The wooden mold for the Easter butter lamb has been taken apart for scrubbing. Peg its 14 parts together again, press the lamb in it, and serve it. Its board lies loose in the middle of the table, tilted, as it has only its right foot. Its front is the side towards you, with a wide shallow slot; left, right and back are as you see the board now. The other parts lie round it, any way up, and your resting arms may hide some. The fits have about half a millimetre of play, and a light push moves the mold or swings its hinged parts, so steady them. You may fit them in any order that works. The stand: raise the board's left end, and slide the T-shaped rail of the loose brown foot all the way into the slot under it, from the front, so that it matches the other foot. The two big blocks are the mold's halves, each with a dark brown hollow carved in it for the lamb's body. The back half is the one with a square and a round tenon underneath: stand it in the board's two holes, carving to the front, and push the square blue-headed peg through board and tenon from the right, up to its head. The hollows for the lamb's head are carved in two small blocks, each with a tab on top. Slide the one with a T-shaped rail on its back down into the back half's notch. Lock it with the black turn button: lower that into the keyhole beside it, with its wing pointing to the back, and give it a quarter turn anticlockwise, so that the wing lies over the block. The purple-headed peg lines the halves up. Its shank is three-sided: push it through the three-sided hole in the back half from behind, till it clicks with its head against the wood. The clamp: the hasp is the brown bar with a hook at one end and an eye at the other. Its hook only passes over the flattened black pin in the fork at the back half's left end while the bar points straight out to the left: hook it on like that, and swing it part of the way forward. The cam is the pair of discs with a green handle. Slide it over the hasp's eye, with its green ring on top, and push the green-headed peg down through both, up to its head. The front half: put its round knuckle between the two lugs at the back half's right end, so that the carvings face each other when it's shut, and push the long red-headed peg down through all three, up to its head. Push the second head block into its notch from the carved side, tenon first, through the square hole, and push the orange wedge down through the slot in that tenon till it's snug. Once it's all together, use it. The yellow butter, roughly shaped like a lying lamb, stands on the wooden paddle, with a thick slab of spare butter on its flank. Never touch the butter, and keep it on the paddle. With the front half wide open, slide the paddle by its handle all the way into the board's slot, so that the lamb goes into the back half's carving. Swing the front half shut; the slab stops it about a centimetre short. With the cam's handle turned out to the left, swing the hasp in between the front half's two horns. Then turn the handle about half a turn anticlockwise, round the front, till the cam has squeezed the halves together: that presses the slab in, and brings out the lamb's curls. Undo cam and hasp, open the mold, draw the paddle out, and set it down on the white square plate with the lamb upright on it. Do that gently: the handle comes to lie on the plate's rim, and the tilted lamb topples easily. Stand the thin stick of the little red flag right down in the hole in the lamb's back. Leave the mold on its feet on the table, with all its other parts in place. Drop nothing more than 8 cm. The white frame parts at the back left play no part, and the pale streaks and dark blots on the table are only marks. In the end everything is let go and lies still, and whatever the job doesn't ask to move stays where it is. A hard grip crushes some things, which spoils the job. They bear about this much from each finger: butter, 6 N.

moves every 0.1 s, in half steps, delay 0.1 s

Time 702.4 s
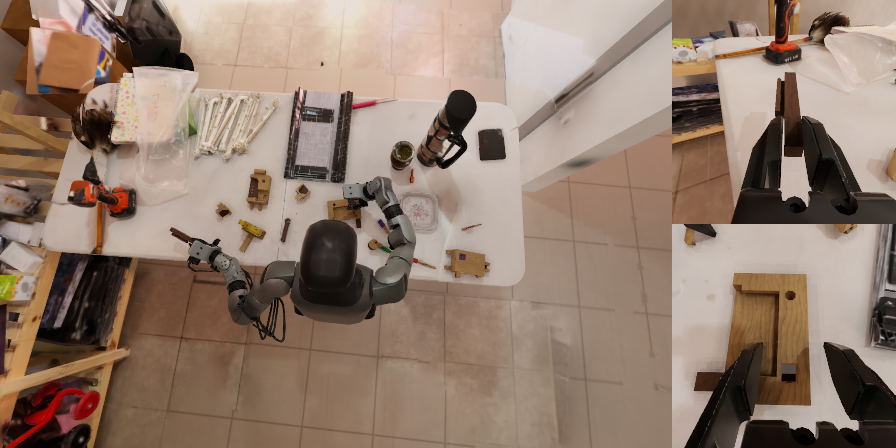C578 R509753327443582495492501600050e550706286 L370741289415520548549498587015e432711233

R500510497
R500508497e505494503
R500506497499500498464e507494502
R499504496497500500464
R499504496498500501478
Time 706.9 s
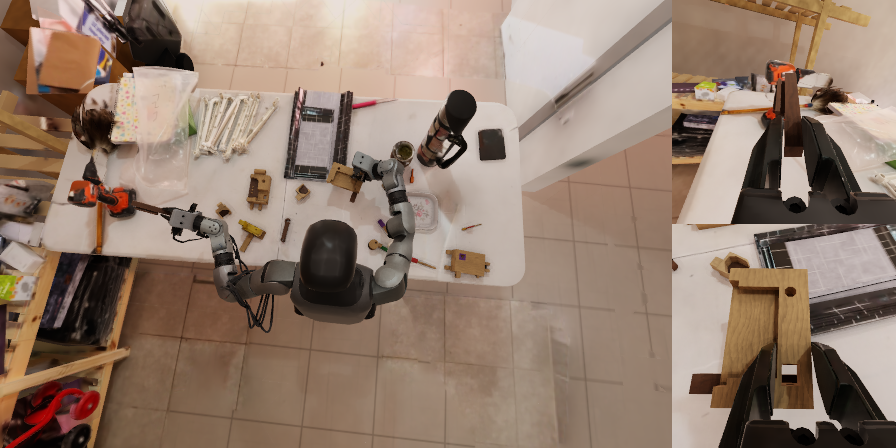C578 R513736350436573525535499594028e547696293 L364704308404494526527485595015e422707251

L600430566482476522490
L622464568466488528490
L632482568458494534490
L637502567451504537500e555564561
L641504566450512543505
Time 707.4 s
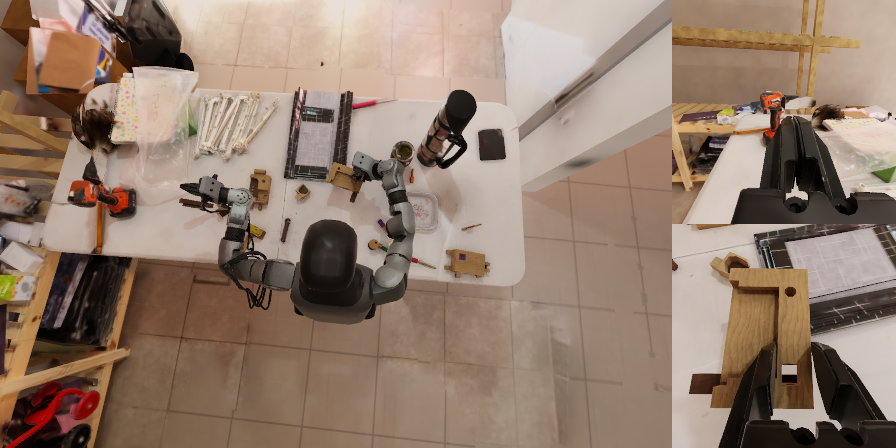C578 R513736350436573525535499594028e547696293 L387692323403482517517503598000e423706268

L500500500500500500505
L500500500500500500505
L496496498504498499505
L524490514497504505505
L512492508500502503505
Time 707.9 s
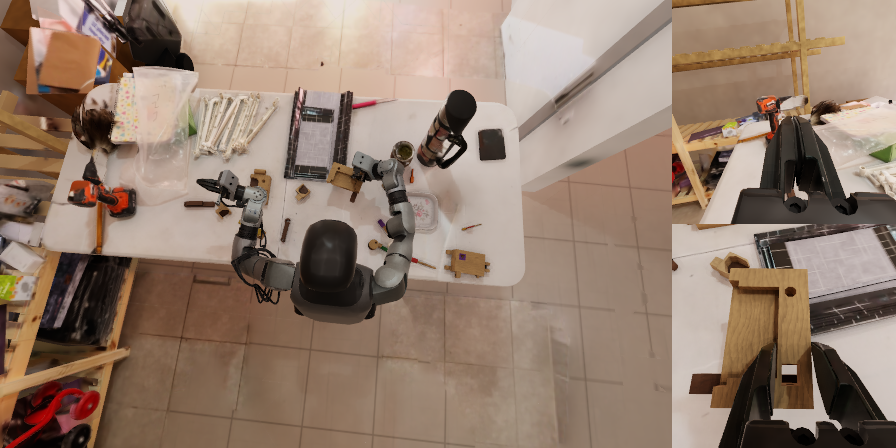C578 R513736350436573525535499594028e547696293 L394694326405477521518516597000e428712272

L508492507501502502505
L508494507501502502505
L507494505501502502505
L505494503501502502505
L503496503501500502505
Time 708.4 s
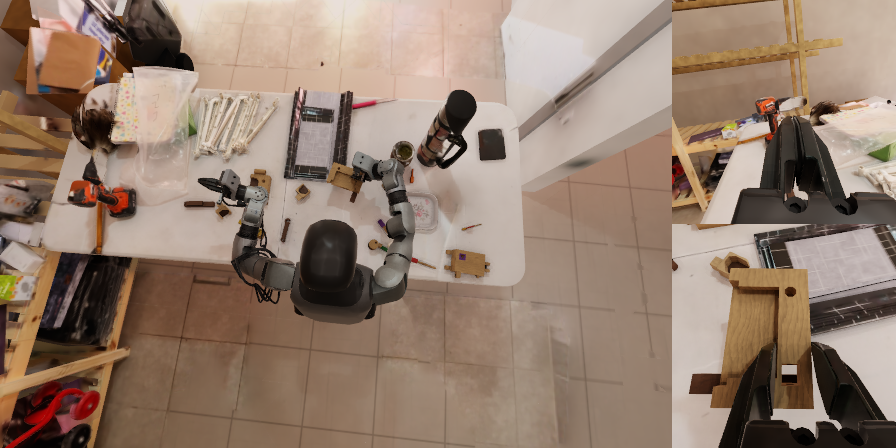C578 R513736350436573525535499594028e547696293 L395694327405477522519517597000e428712272

L503496503501500502505
L500498500501500502505
L499502498500500500505
L499502498500500500505
L500500500500500500505
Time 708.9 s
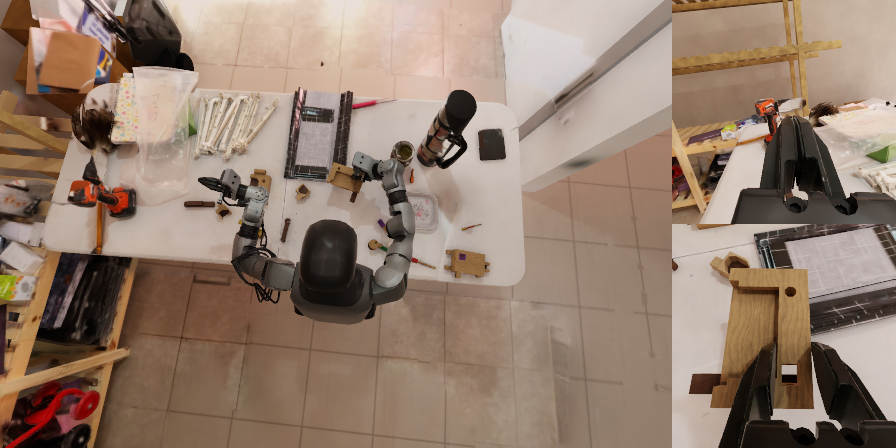C578 R513736350436573525535499594028e547696293 L396693327406476523519516597000e428712272

L500500500500500500505
L489532509493504482532
L478566518485506463532
L457600520482510440519
L441614517483510431500e514516499
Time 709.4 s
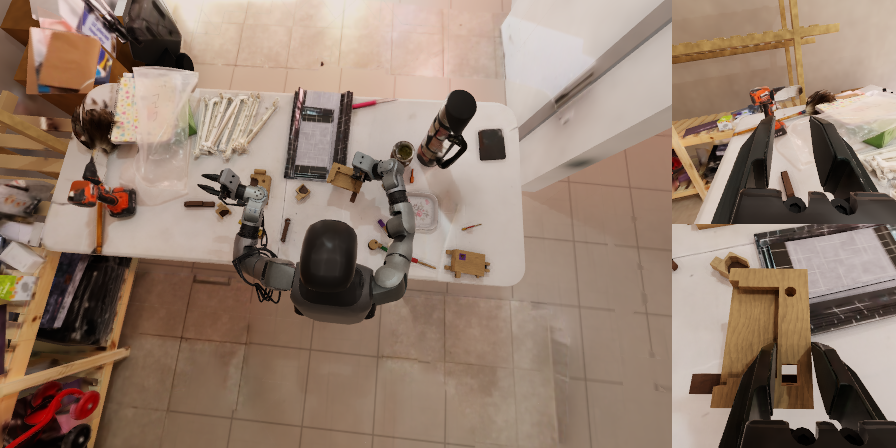C578 R513736350436573525535499594028e547696293 L394700329404489526524518595030e429713272

L432614514491514425500e507510497
L429612511495514424500
L448610506501512425500
L467616501500508423500
L496624485497502423500
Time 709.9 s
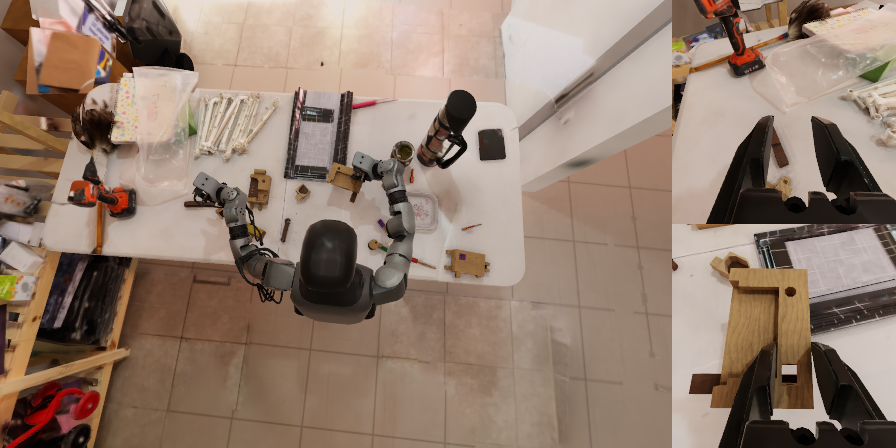C578 R513736350436573525535499594028e547696293 L381725331415541534540508591031e430714272

L513628471492494424500
L523602471495492440500
L527578476495494453500
L518540488499498473500
L512518496500500487500
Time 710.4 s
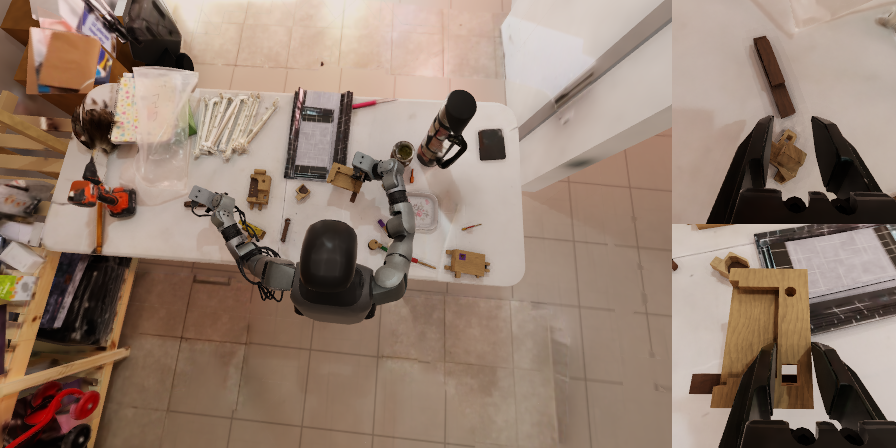C578 R513736350436573525535499594028e547696293 L382747326440575528536495593031e430713273

L508504504
L505500503
L504500505
L504500505
L504500505
L503498503
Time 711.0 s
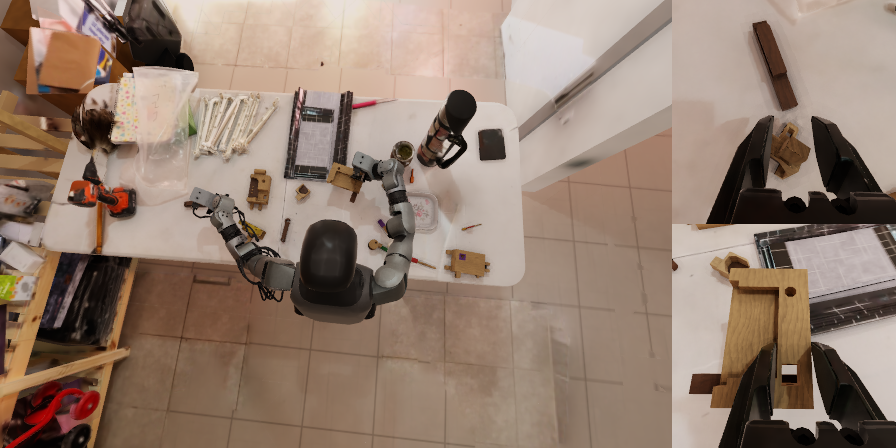C578 R513736350436573525535499594028e547696293 L383749325443577528536493593031e430713273

hold
hold
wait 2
L487516500501496502500
L476530502501494502500
L466544502497494503500
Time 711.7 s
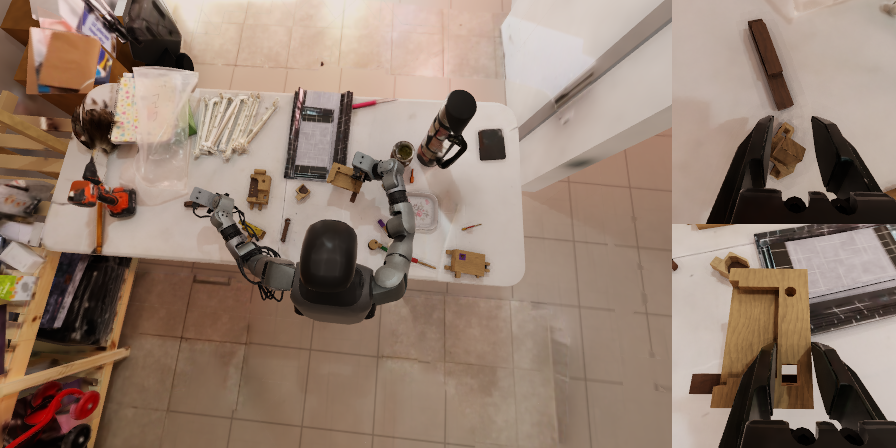C578 R513736350436573525535499594028e547696293 L383750327444578529535490593031e430713274

L463546505495498504500
L467540501495498504500
L474536493493500503500
L482524491493500503500
L490520488491500502500
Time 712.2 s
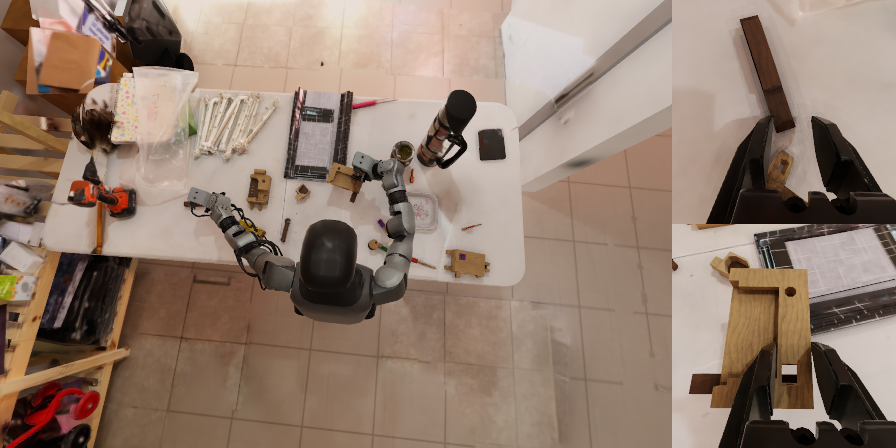C578 R513736350436573525535499594028e547696293 L377756330443577530533488594031e430708281

L497520484491502502500
L502520483490502500500
L505518483490502500475
L506518485490502500475
L509518492493504498487
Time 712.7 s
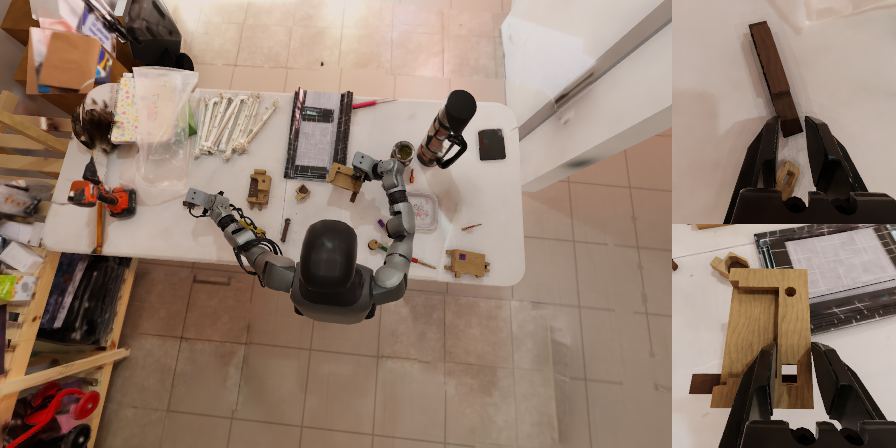C578 R513736350436573525535499594028e547696293 L375756329441576528532490594013e430706282

L512516498495504497500
L510516497495504497500
L509514495
L509514495
L509514495
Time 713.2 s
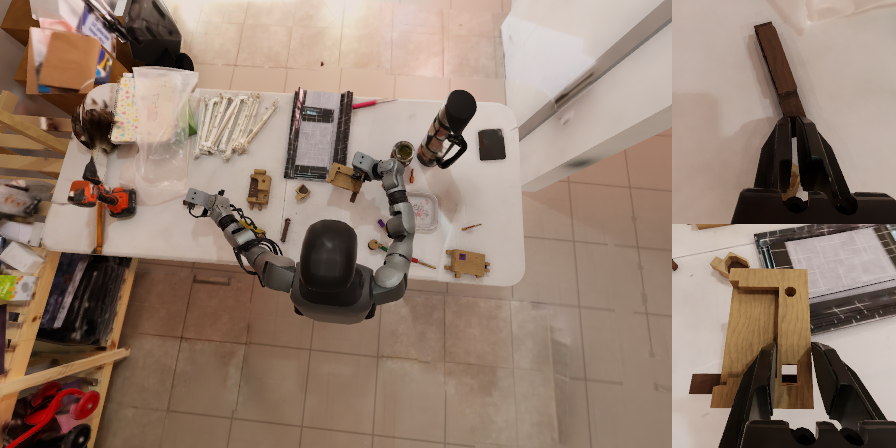C578 R513736350436573525535499594028e547696293 L374756329440575528532491594005e430706282

L509514495
L509514495
L509514495
L509514495
L509512495
L509514495
L509514495
L517488492
L524460488
L530430499500516497540
L524402517508530501540
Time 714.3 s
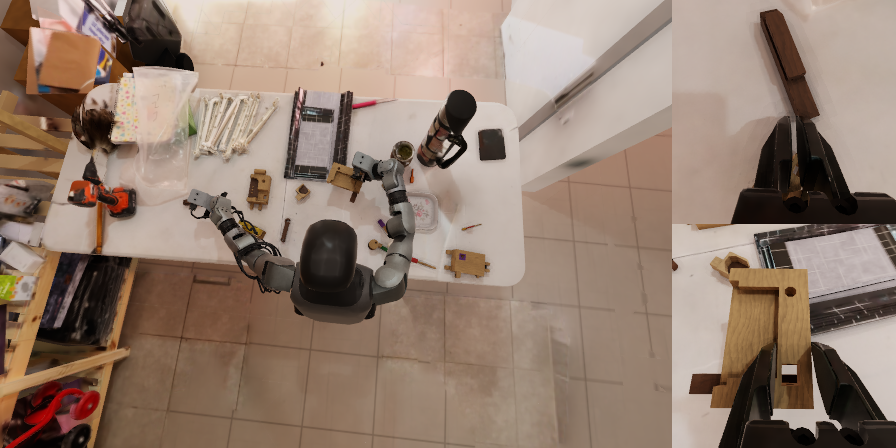C578 R513736350436573525535499594028e547696293 L378755326443578526536495593012e428708277

L513418500499548498540
L508444478487560493528
L532478469477564485515
L560500472474562477505
L564524477475546479500
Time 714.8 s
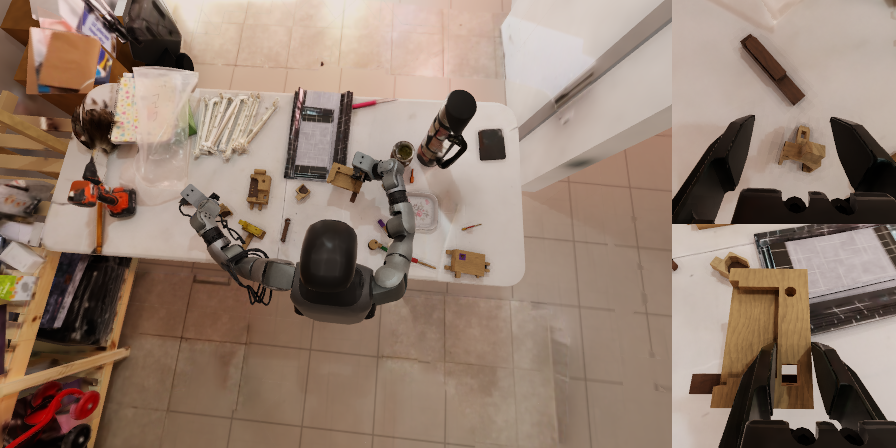C578 R513736350436573525535499594028e547696293 L383744323461584537569500573064e422703269

L549528478480530485500
L526520487489512493500
L506504495
L497496503
L494492502
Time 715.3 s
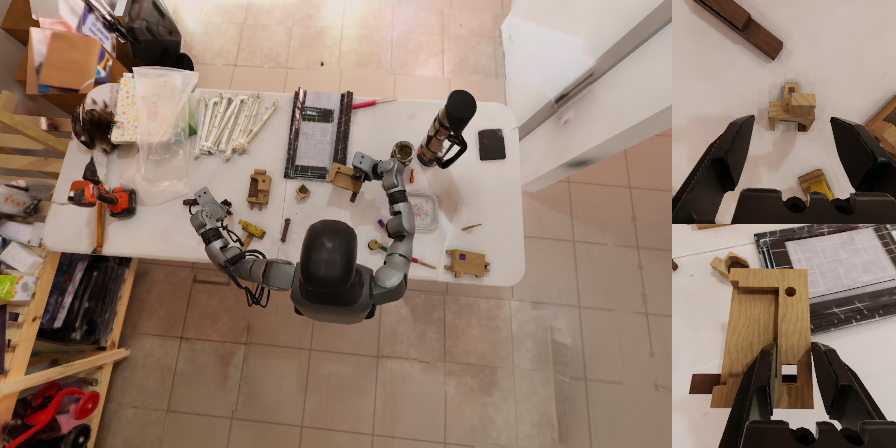C578 R513736350436573525535499594028e547696293 L392749319476591533581500559064e421701268

L493490503
L493490503
L493492503
L494492502
L496494501
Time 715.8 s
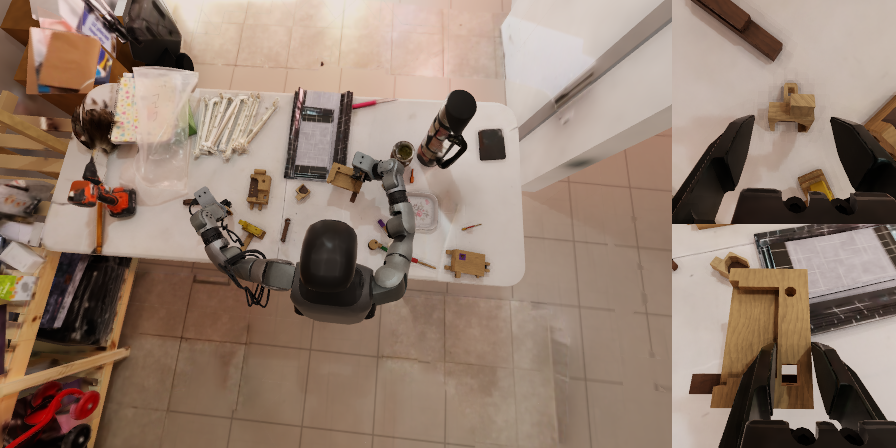C578 R513736350436573525535499594028e547696293 L392749319476591533581500559064e421701268

L498496501
hold
hold
hold
L495514507500502503500
L490528513502504506500
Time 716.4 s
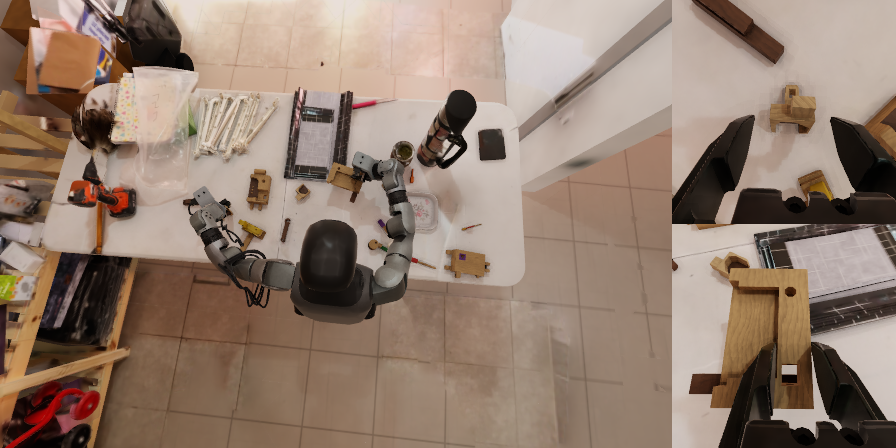C578 R513736350436573525535499594028e547696293 L391748320475591534581500559064e421701269

L484542513499504506500
L485550510
L488544504494500502500
L489538499493500503500
L493528495494502502500
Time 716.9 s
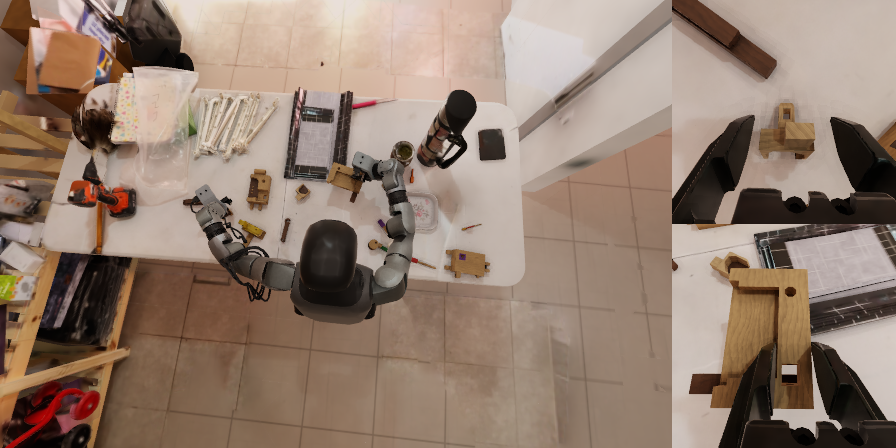C578 R513736350436573525535499594028e547696293 L389755324474589537581499558064e422702272

L495520491
L498514491
L499510493
L499510493496500501465
L501510494496500501465
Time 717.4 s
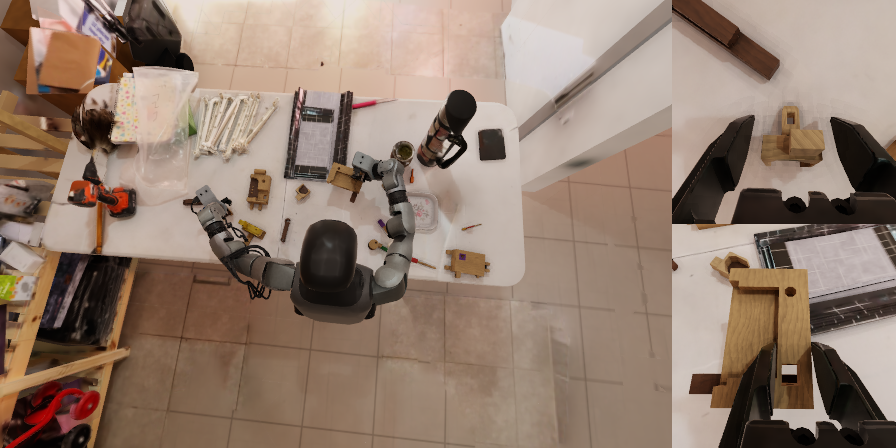C578 R513736350436573525535499594028e547696293 L388757324474589537582500558064e423702274

L502508496496500501478
L502508496497500500487
L503508495497500500487
L503508495497500500487
L502506496
L503506495
L503506495
L505506496
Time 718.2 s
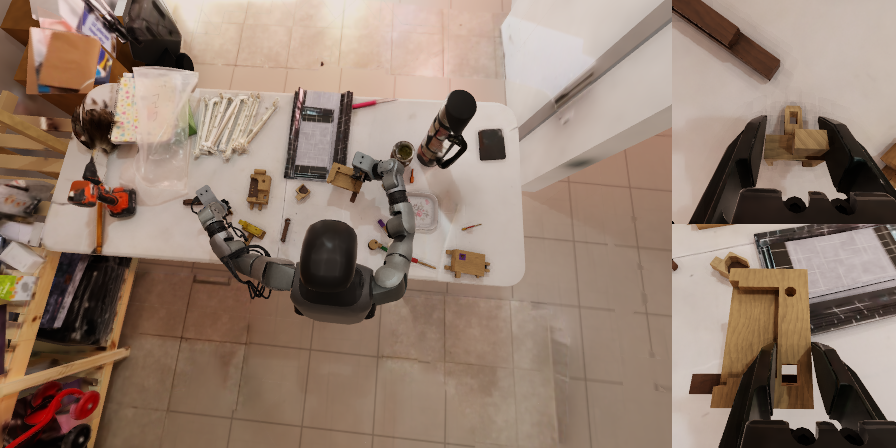C578 R513736350436573525535499594028e547696293 L388757324473589536582501558043e423702274

L502506496
L502506496
L503508495
L502506496
L503506495
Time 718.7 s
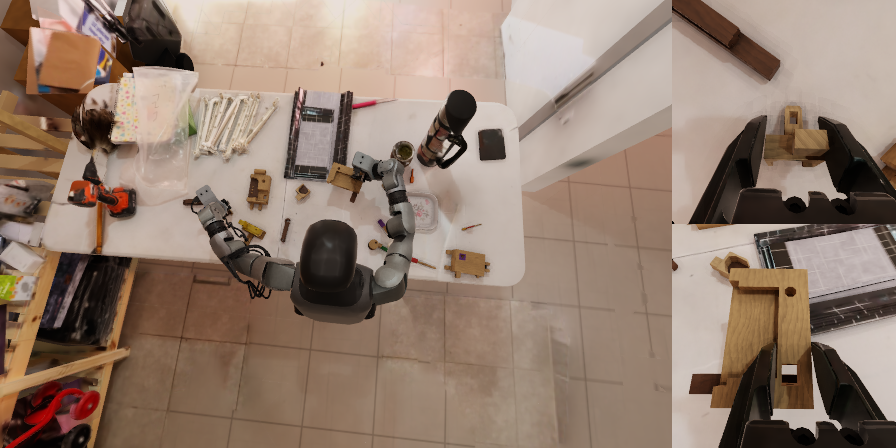C578 R513736350436573525535499594028e547696293 L388757324473589536581501558043e422701273

L503488495500502497490
L501468494505502493490
L482450471512500490490
L462434459521498488490
L451450434510492490490
L451470424497488493490
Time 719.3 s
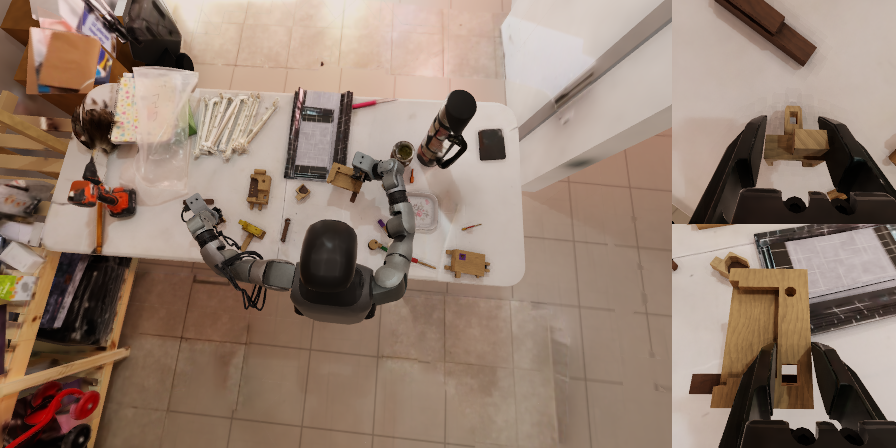C578 R513736350436573525535499594028e547696293 L383751314476590536581498559043e419698266

L437486412493484501490
L423492405495480509490
L437512441502486512490
L460530479508492509490
L479528494505496506490
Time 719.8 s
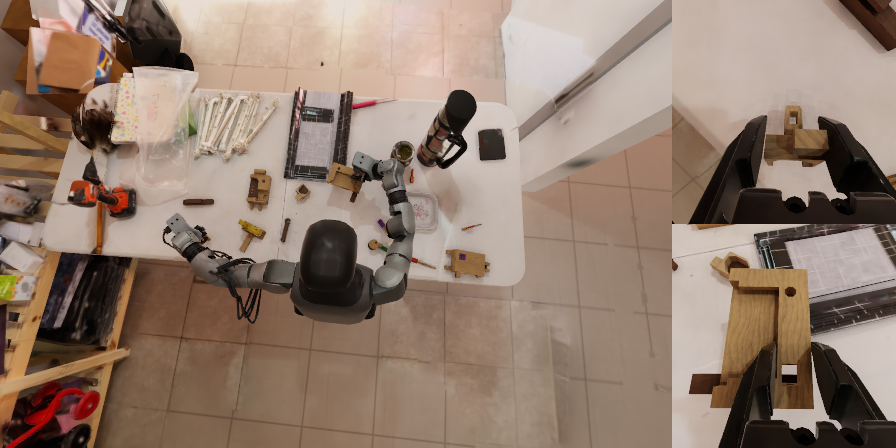C578 R513736350436573525535499594028e547696293 L371752297472591531574500567043e417694261

L486514486497498505490
L491498492
L495498494
L495496497
L496494501
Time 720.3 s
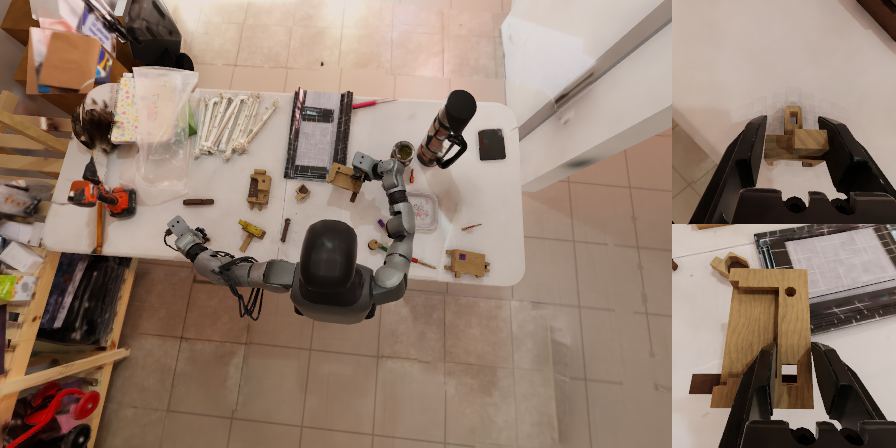C578 R513736350436573525535499594028e547696293 L369755296470590532573500568043e418696262

L496496498
L496498495
L497498497
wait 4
L498502501506498501490
L497506503508496501490
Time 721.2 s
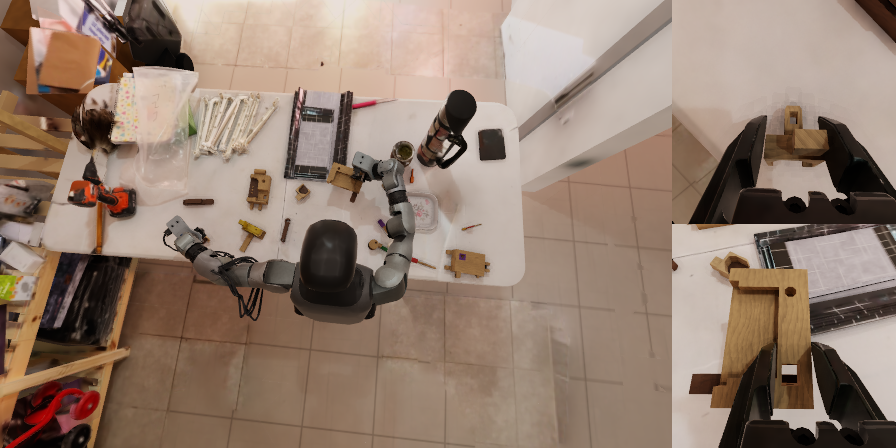C578 R513736350436573525535499594028e547696293 L369754296469590531573502568043e418696262

L498504507508498501490
L502502509
L503502503
L503502503
L504502505
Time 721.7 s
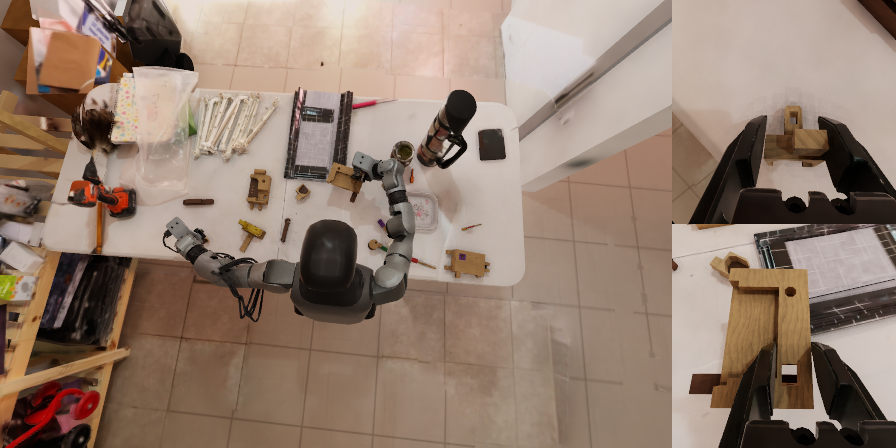C578 R513736350436573525535499594028e547696293 L368755296468589532573501568043e418696261

L504502505
hold
hold
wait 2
L500506500
L500512500
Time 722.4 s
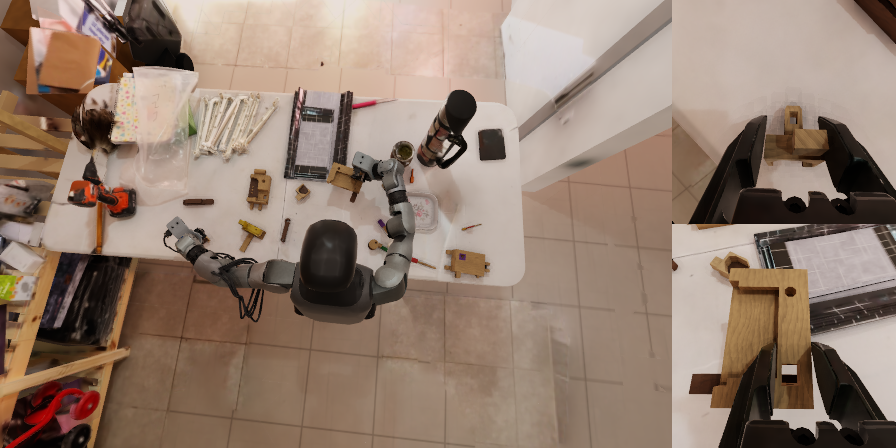C578 R513736350436573525535499594028e547696293 L368755296468589533573500569043e418696261

L499516496
L499518493
L498514491
L500500500500500500490
L500500500
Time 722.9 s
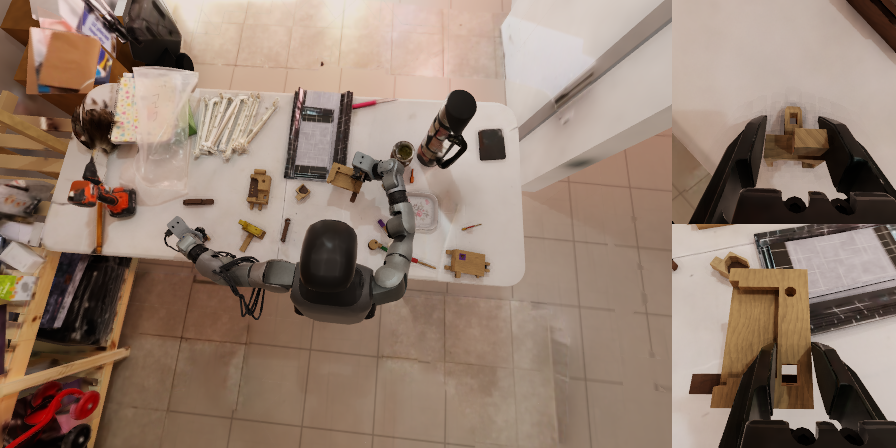C578 R513736350436573525535499594028e547696293 L368756298468588535572499569043e418697262

hold
hold
L499502496
L499502496
L500502497497500500514
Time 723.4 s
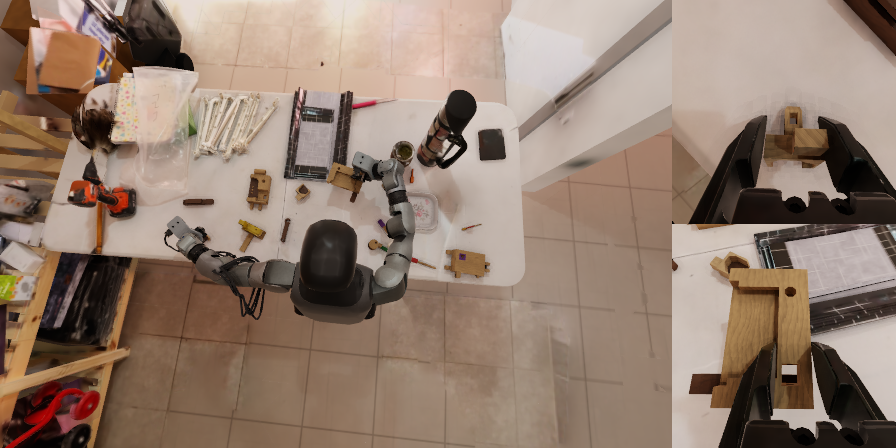C578 R513736350436573525535499594028e547696293 L368756298468588536572498569043e418697262

L500502497498500501513
L500502497498500501509
hold
L500498503
hold
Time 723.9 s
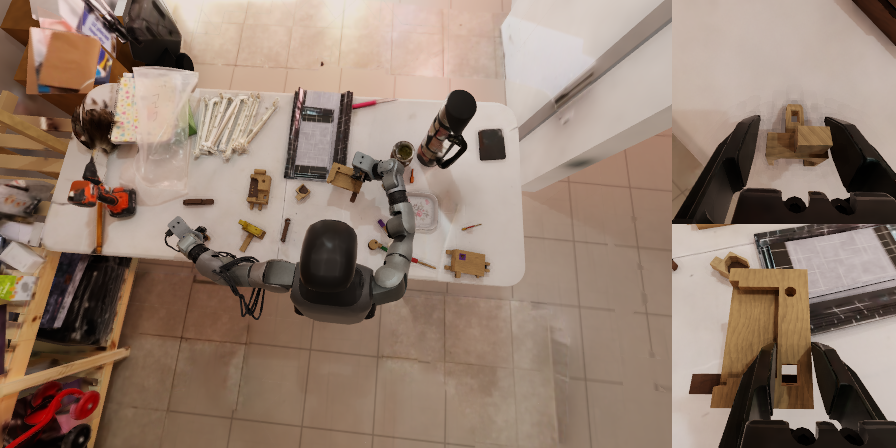C578 R513736350436573525535499594028e547696293 L368757297468588535573499569054e418697262

hold
hold
hold
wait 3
L508480494
L516458487
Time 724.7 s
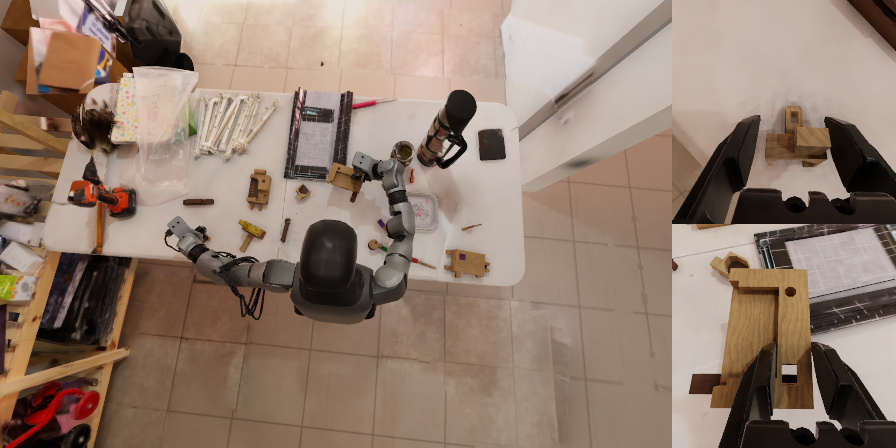C578 R513736350436573525535499594028e547696293 L368756297467588534572500569054e418697261

L512434521509500505500
L502422563518502516500
L482428586529482523486
L469438592536464525486
L484482582538446513491
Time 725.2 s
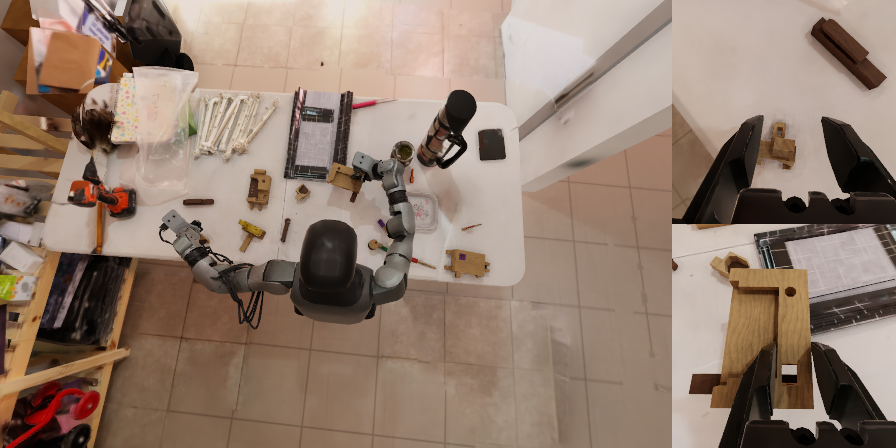C578 R513736350436573525535499594028e547696293 L367744304456581539568501574045e418697257

L502524560531436500500
L541540567523444500500
L568530581513456507500
L577518569506472508500
L566504550503482507500
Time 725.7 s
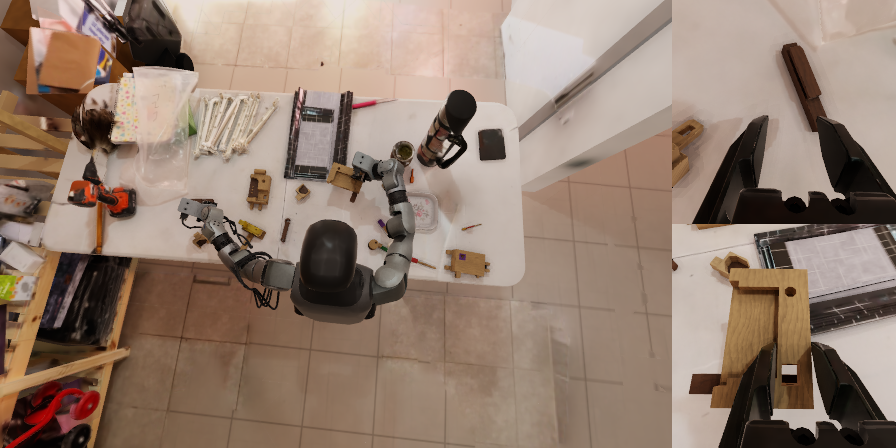C578 R513736350436573525535499594028e547696293 L375750322440573534533484593040e426712267

L537496524502492506500
L517492517
L504490512
L506494511
L506496511
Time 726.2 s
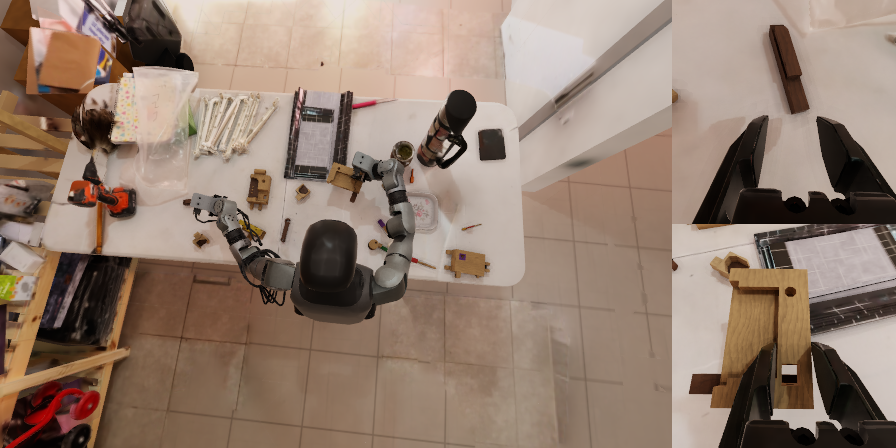C578 R513736350436573525535499594028e547696293 L381750325436571530526484595040e431716270

L506496511
L505496509
L502496506
L503498503
hold
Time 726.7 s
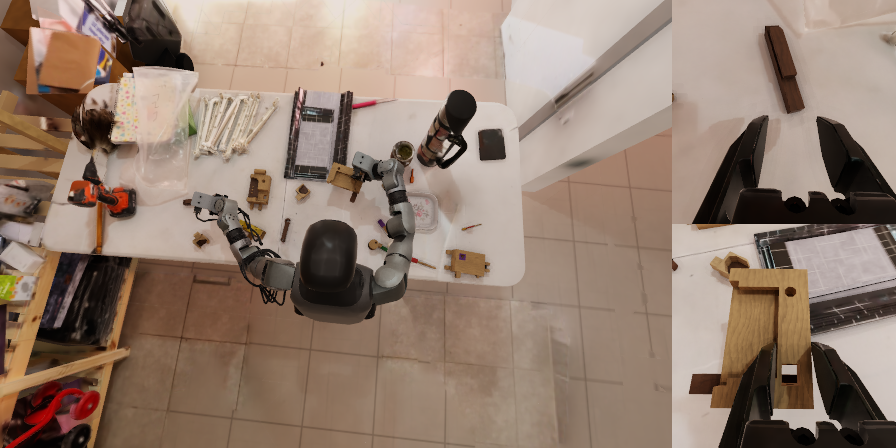C578 R513736350436573525535499594028e547696293 L381750326436571531527484595040e431716271

hold
hold
hold
L488514507494500502500
L477528513490500503500
L465540511490498503500
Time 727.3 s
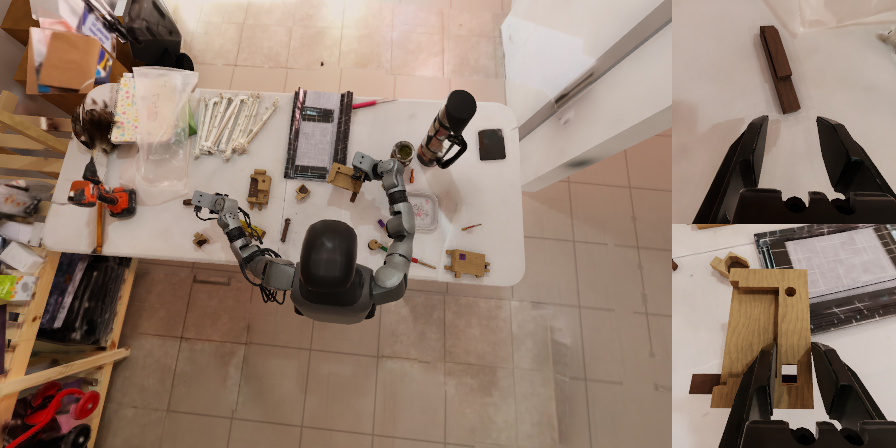C578 R513736350436573525535499594028e547696293 L381751328436570531528484595040e431715273

L460544504491498502500
L466538499494498502500
L472532494494498502500
L481522492
L486512489
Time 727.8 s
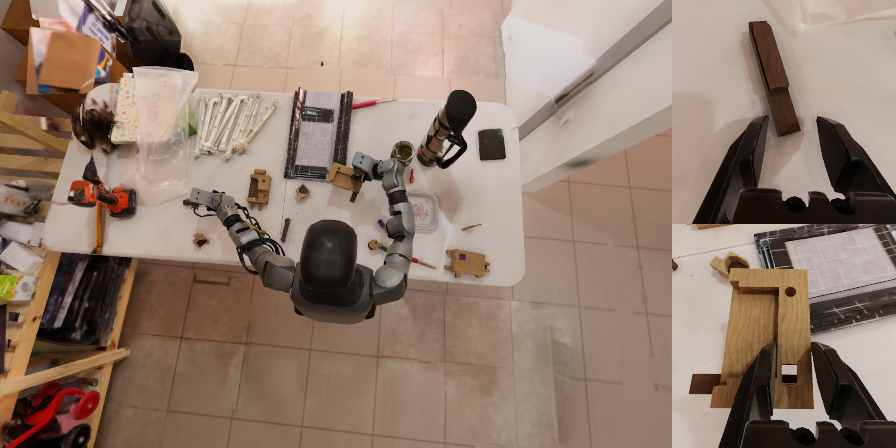C578 R513736350436573525535499594028e547696293 L375757331436571529528486595040e432708283

L491508486
L495500494
L494496499498500501466
L496496501498500501466
L497500497498500501480
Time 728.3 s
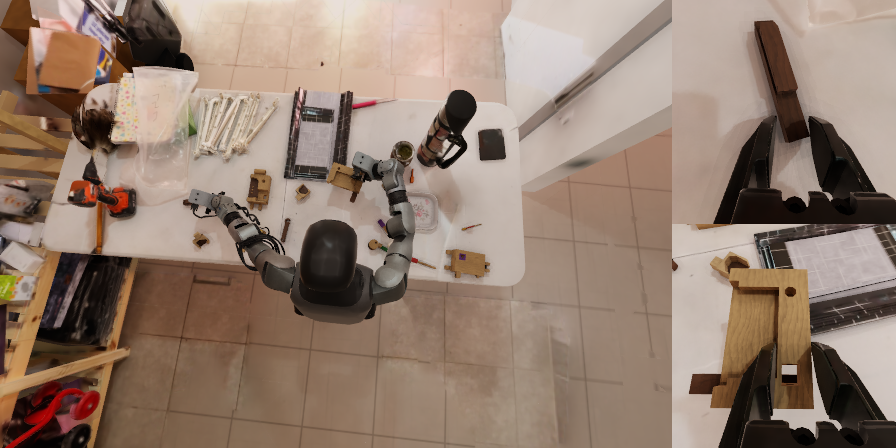C578 R513736350436573525535499594028e547696293 L374759330435571528527487595022e432705286

L499502496498500501489e498506494
L500502497500500500489
L503502500500500497489
hold
hold
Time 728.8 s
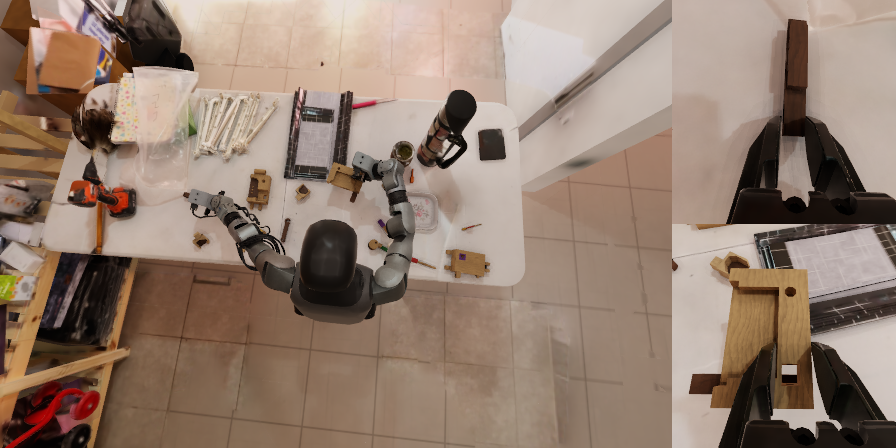C578 R513736350436573525535499594028e547696293 L373758330434570528528489595018e432705286

hold
hold
hold
L502478499
L503454500
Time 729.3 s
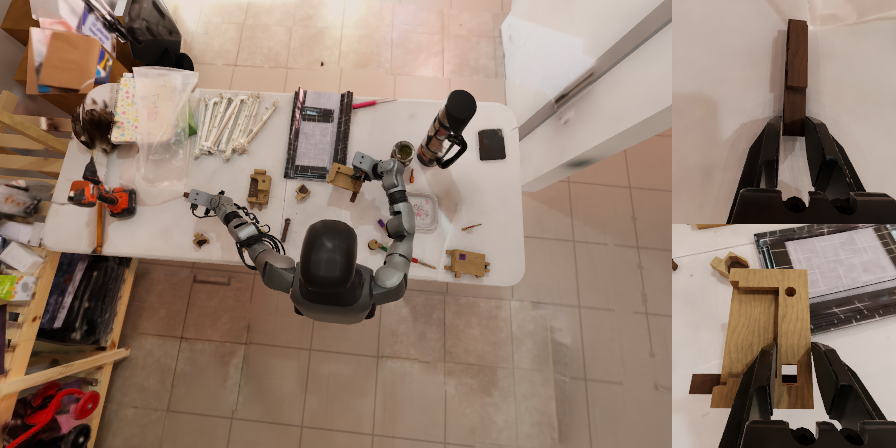C578 R513736350436573525535499594028e547696293 L373758330435571528528488595018e432704286

L526434520508508494490
L550426542514514489490
L580432561517534486490
L600434576521550488490
L604412571516562507490
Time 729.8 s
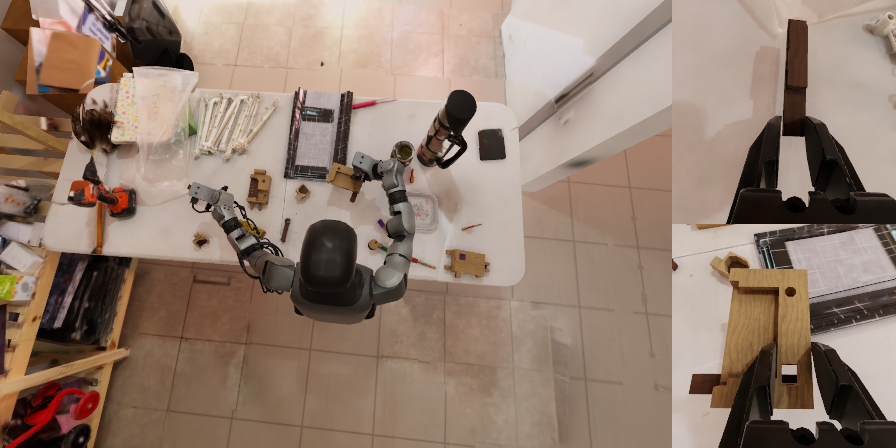C578 R513736350436573525535499594028e547696293 L381749333441574533536487592018e431711278

L598390560513562526490
L612400543506562536490
L632426529501562536490
L644470509495558525490
L651502496490556513490
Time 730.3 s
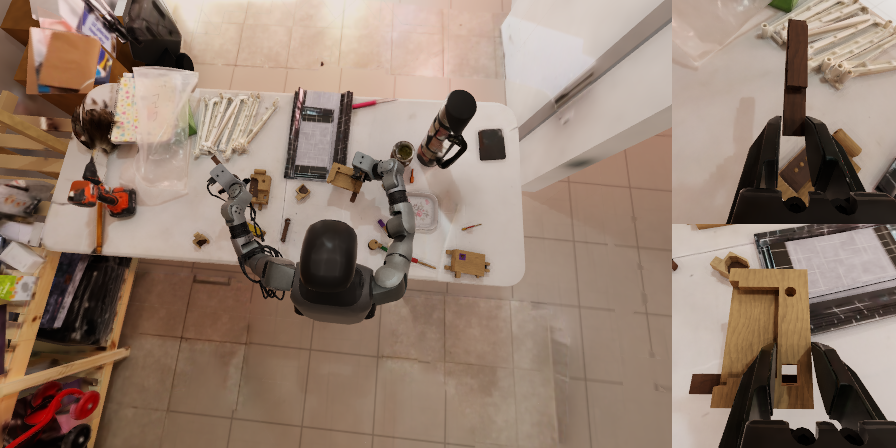C578 R513736350436573525535499594028e547696293 L404732344453563562575492566018e431714275

L650526482488552504490
L646534474489550499490
L644536465488548494490
L643534461487548493490
L643532454489550493490
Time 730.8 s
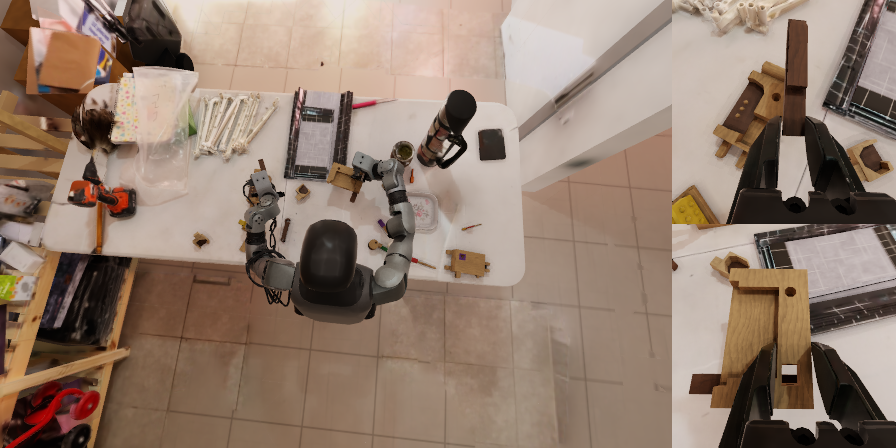C578 R513736350436573525535499594028e547696293 L440738339479569569596500529018e437721270

L642530447489552493490e515514480
L642520437494554492490e512512480
L642514431495556491490
L628504432498552491490
L612498438501548492490
